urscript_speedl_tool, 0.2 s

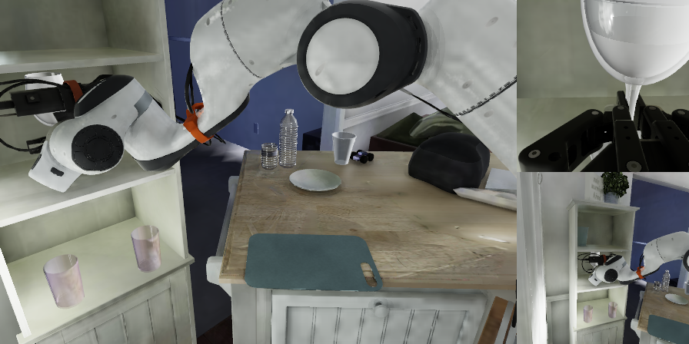R -444 241 731, -62 21 75, 77 0 64, 10. Camera 496, 0 40 92, 100 0 0

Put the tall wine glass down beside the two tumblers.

speedl(in_tool([0.000, 0.000, 0.000, 0.00, 0.00, 0.00]), a=5)
rq_move(255)
